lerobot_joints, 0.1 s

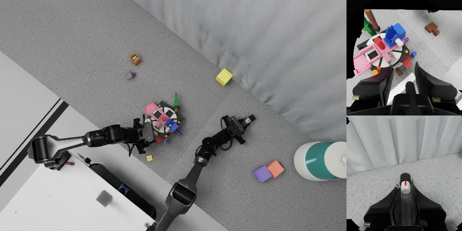R joints 7 137 -100 69 -26 -53, 654 -308 20, 90 -31 -31, -33 -95 1, 19. L joints -40 99 -86 -3 49 0, 335 -12 118, 42 -39 -82, -67 -74 0, 45. Camera 274 -165 1503, 13 9 -99, 61 -79 1
{"right_j1.pos": 7.5, "right_j2.pos": 136.8, "right_j3.pos": -99.6, "right_j4.pos": 69.4, "right_j5.pos": -25.5, "right_j6.pos": -53.1, "right_grip.pos": 19, "left_j1.pos": -39.5, "left_j2.pos": 98.6, "left_j3.pos": -86.5, "left_j4.pos": -3.1, "left_j5.pos": 48.8, "left_j6.pos": 0.2, "left_grip.pos": 46}

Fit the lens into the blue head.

{"right_j1.pos": 7.5, "right_j2.pos": 136.5, "right_j3.pos": -99.6, "right_j4.pos": 69.9, "right_j5.pos": -25.5, "right_j6.pos": -53.7, "right_grip.pos": 0, "left_j1.pos": -39.5, "left_j2.pos": 98.6, "left_j3.pos": -86.5, "left_j4.pos": -3.1, "left_j5.pos": 48.8, "left_j6.pos": 0.2, "left_grip.pos": 45}
